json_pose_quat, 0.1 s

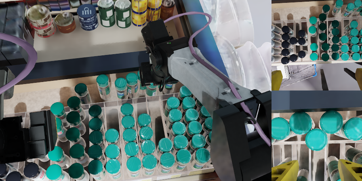R 508 -77 170, 36 0 -93, 0 -100 0, 51. L 277 224 421, 50 -1 -87, -1 -100 0, 94. Camera 106 43 801, 50 -7 -86, -14 -99 0
{"right": {"position": [0.508, -0.077, 0.170], "rotation": [0.001, -0.983, -0.002, -0.183], "gripper": 0.051}, "left": {"position": [0.277, 0.224, 0.421], "rotation": [0.002, 0.966, -0.006, 0.257], "gripper": 0.094}}

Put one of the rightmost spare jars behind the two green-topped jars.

{"right": {"position": [0.511, -0.074, 0.164], "rotation": [-0.002, -0.983, -0.002, -0.185], "gripper": 0.050}}
